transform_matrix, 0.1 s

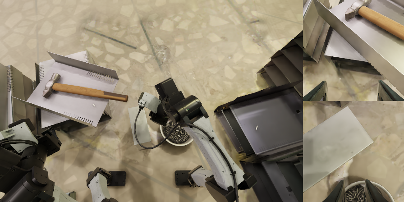R 270 -16 288, 22 46 -86, 93 -38 4, 23. L 164 354 386, 69 39 -61, 49 -87 0, 55. Camera 67 -17 881, 40 1 -92, -1 -100 -1
right matrix: 0.305 0.926 0.223 0.270 0.807 -0.376 0.456 -0.016 0.506 0.041 -0.861 0.288; gripper: 0.023
left matrix: 0.532 0.487 0.693 0.164 0.292 -0.874 0.390 0.354 0.795 -0.005 -0.606 0.386; gripper: 0.055

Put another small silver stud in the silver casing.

right matrix: 0.206 0.972 0.112 0.261 0.876 -0.234 0.421 -0.049 0.435 0.012 -0.900 0.256
left matrix: 0.531 0.485 0.695 0.164 0.291 -0.875 0.388 0.354 0.796 -0.004 -0.606 0.386; gripper: 0.056
